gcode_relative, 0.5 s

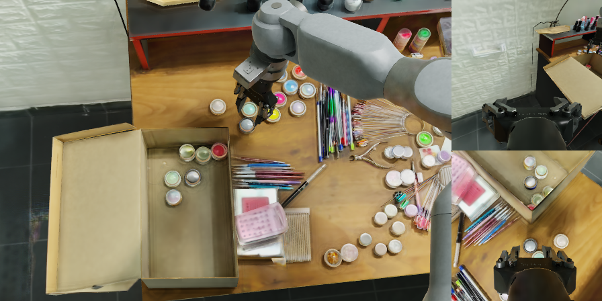R 547 -72 56, -14 19 -97, 81 58 0, 48. L 296 595 266, 72 -37 -59, -46 -89 -1, 102. Camera 94 63 1201, 32 -6 -95, -18 -98 0

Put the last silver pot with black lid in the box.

T1 G91 G1 X0.1 Y0.6 Z-10.4 A0.0 B0.0 C0.0 S48.6
